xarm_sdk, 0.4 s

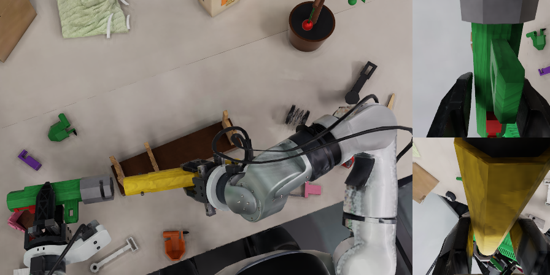R 228 45 210, 48 46 -75, -87 15 -47, 30. L 268 253 216, 94 -15 -30, -29 7 -96, 30. Camera 66 65 940, 28 -10 -96, -33 -94 0
right.set_servo_cartesian([227.9, 44.7, 210.3, -147.8, 28.1, -83.4])
right.set_gripper_position(321)
left.set_servo_cartesian([267.6, 252.6, 215.8, -107.2, 1.1, -99.6])
left.set_gripper_position(323)

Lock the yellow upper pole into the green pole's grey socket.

right.set_servo_cartesian([233.1, 57.5, 209.9, -148.5, 28.2, -83.7])
right.set_gripper_position(0)
left.set_servo_cartesian([267.6, 252.5, 215.7, -107.2, 1.1, -99.6])
left.set_gripper_position(0)
